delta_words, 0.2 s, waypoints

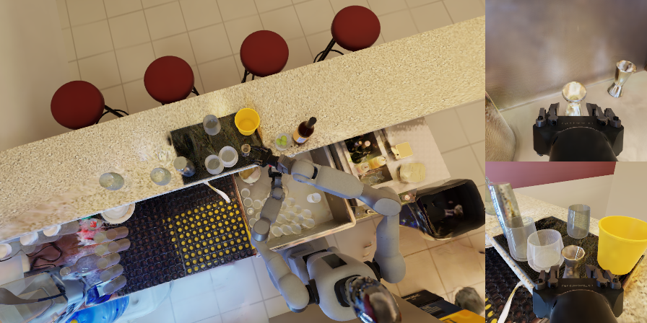R 33 1248 273, -76 50 41, 47 0 88, 51. L 236 1880 303, 3 64 76, 100 1 -5, 54. Camera 1949, 0 98 18, 100 0 0

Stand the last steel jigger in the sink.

R left 11 down 7 away 5 tipaway 0 close 1 L right 2 up 10 near 11 tipaway 0 open 1
